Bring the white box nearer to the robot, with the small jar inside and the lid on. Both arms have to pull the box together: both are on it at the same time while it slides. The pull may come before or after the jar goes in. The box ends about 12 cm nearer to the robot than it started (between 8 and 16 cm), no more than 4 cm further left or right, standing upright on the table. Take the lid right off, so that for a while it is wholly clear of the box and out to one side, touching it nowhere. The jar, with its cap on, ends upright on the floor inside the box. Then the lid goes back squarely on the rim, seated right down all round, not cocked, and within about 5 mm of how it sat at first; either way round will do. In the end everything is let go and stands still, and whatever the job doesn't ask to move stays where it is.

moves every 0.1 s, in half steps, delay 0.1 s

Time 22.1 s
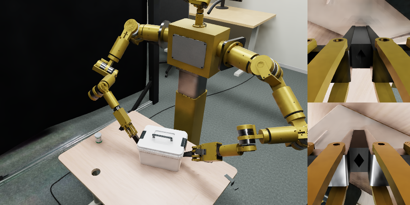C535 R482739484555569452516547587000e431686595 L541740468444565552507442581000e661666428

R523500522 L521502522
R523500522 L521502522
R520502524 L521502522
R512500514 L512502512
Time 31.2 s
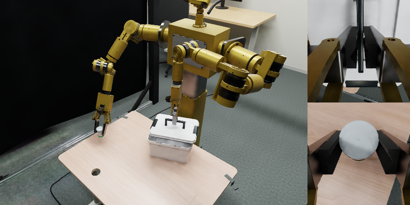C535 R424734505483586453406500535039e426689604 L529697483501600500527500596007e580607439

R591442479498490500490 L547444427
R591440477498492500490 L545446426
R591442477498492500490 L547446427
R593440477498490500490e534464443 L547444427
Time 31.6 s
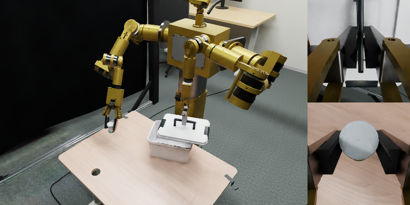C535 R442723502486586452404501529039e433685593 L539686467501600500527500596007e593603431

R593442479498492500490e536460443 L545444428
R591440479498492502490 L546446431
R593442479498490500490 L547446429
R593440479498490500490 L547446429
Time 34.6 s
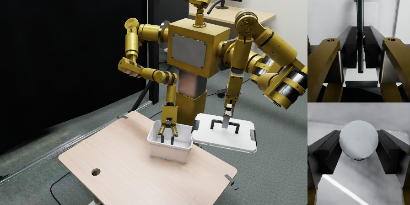C535 R518743481493586449401500514039e473669573 L569654425500600500527500596007e622598422

R502506502
hold
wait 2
R500508500
R500516500
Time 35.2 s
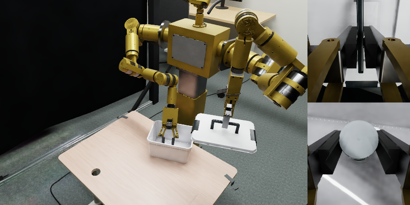C535 R519744481494586449401501514039e474670573 L569654425500600500527500596007e622598422

R500516502
R500514502
R500508500
R500504500
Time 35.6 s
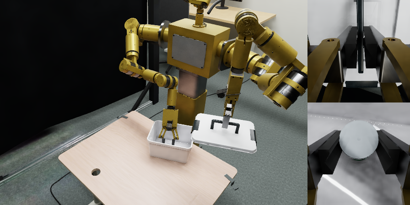C535 R519747481493586449401501514039e474670574 L569654425500600500527500596007e622598422

R500502500500498500517
R500500500500498500517
R498500500500500500515
hold
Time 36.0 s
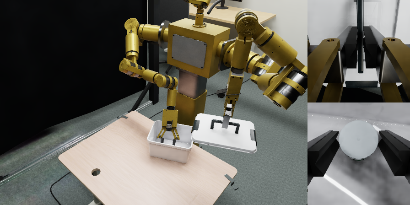C535 R519747481494586449401501514055e474671574 L569654425500600500527500596007e622598422

hold
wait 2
R501478504
R501458506
R501428506
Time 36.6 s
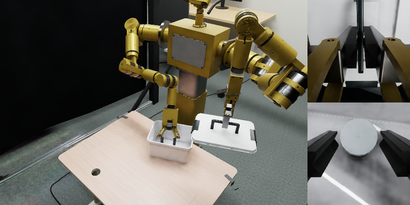C535 R519744482493586450401500513055e473669573 L569654425500600500527500596007e622598422

R501404508
R500396510494490499500
R500396512489480496500
R488422512489480496500e426484496
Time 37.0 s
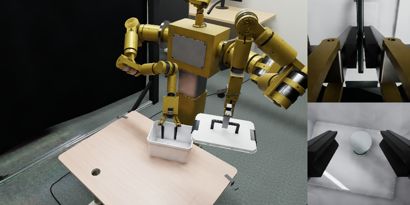C535 R520723486499585447400502505055e467665571 L569654425500600500527500596007e622598422

R482448513490482498500e425488499
R475456514490482500500
R477456516490482498500
R474460520490484496513
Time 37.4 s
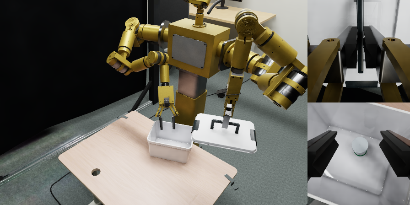C535 R518712490509581441401504490055e453663571 L569654425500600500527500596007e622598422

R472464524490484496513
R469466525490482498508
R467466525490482498500
R467466525492484497512
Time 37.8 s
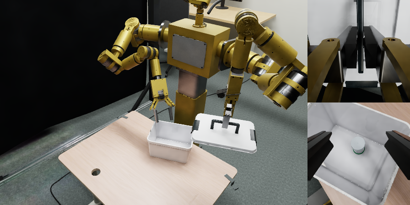C535 R513704496520576438403505475067e439664576 L569654425500600500527500596007e622598422

R467468525492484497512
R467468525490484498508
R465468527490484498500e423480538
R467468525492484497513e422474542
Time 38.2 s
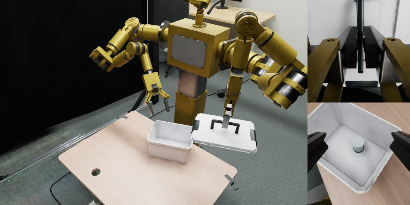C535 R509696502531571437408506462078e425662583 L569654425500600500527500596007e622598422

R461468524492484499513
R465468527492484499509
R465466525492484497500
R467466525490484496500
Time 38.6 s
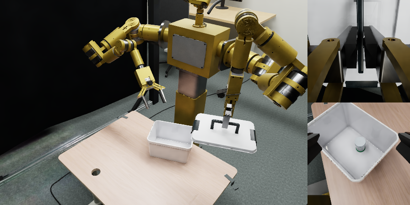C535 R504689508542566438415505448090e411658593 L569654425500600500527500596007e622598422

R465470525490486496500e439474561
R467470527492484497500e443470561
R463470526492484499500
R463466526490480496500
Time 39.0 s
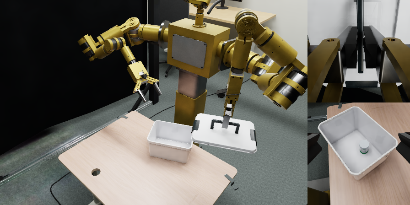C535 R499681514552560440423502436090e400655605 L569654425500600500527500596007e622598422

R462462530489474496500
R473482516494488497500
R486500502e489492516
Re495492505
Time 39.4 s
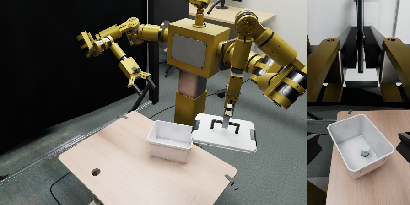C535 R495676518560556443431500427090e395655614 L569654425500600500527500596007e622598422

hold
hold
hold
L483508507e489500502
L441530526494496499494e456498509
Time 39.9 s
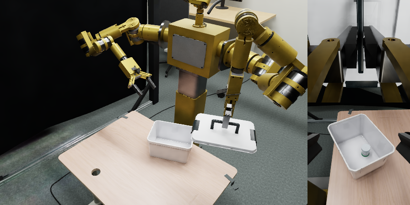C535 R494676518560556443431500428090e394654614 L568654425499600500527500596007e619598423

L391564555490494498494e416502518
L361600592490498496494e381510531
L356632634492502497494e360524545
L372654671496506497494e358538557
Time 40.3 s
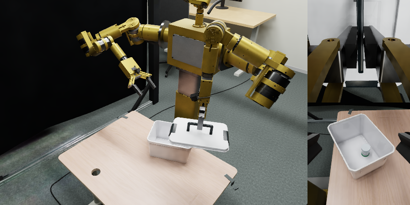C535 R494676518560556443431500428090e394654614 L539673444499600494521506598007e600601429

L401660698505510497494e365548566
L442648701509512497494e387554568
L477618673511508498494e417548559
L497572611507508497494e451532538
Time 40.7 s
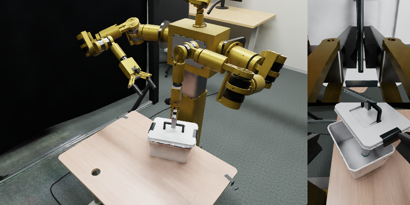C535 R494676518560556443431500428090e394654614 L524703484499600500525501597007e578608440

L503528541503504496494e479514517
L503506509
hold
hold
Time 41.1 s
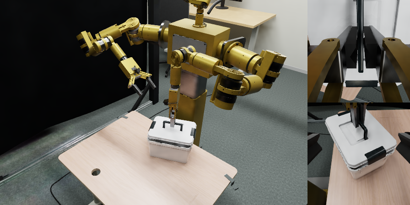C535 R494676518560556443431500428090e394654614 L524707489500600500526500596007e574612443

hold
L500508502
L500514502
L500516502
L500518500
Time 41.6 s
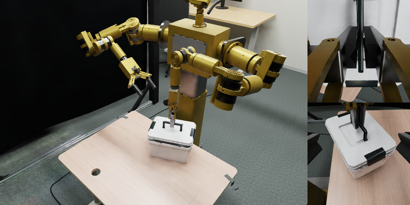C535 R494676518560556443431500428090e394654614 L524708489500600501527499596007e573612443

L502516500
L502512500
L500510500
L500508500
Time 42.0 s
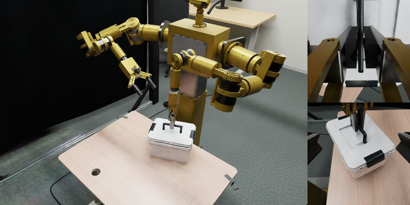C535 R494676518560556443431500428090e394654614 L524711489500600501527499596007e573614443

L502504500
L500502500
L500502500500500500519
L500502500500500500519
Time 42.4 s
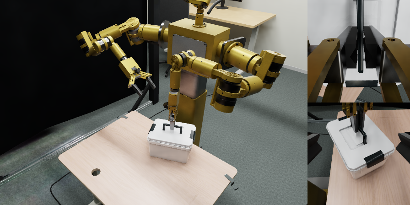C535 R494676518560556443431500428090e394654614 L524712489500600501527499596009e573615443

L500500500500500500515
hold
hold
hold
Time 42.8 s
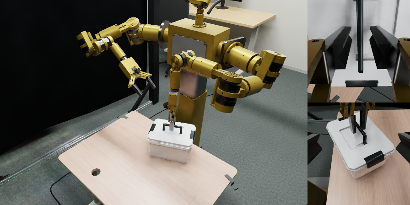C535 R494676518560556443431500428090e394654614 L524712489500600501527499596024e573614443

hold
L500482500500500500516
L500464500500500500516
L496444499500500502535
L496432501500500502527
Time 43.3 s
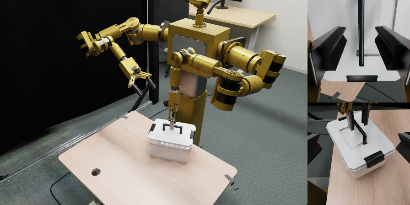C535 R494676518560556443431500428090e394654614 L524706489501600500526500596048e574611444

L496432499500500502540
L496434499500500502529
L496450499500500500518
L498466502
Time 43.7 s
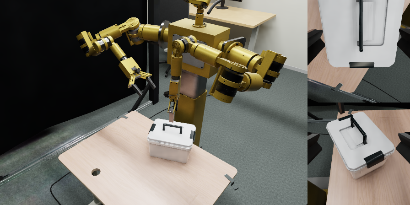C535 R494676518560556443431500428090e394654614 L524693489500600501526499596090e575604445

L498482502
L498494500
hold
hold
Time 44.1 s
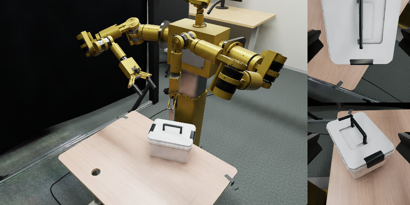C535 R494676518560556443431500428090e394654614 L524691489500600500526500596090e575602446

hold
hold
hold
hold
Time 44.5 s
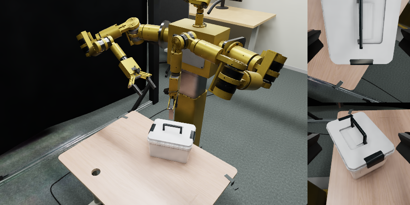C535 R494676518560556443431500428090e394654614 L524691489500600500526500596090e575602446

hold
hold
hold
hold
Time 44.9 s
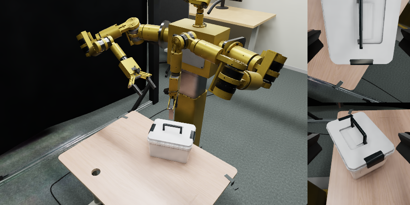C535 R494676518560556443431500428090e394654614 L524691489500600500526500596090e575602446

hold
hold
hold
hold
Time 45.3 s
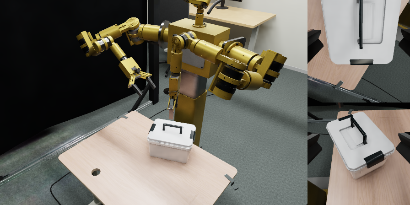C535 R494676518560556443431500428090e394654614 L524691489500600500526500596090e575602446

done
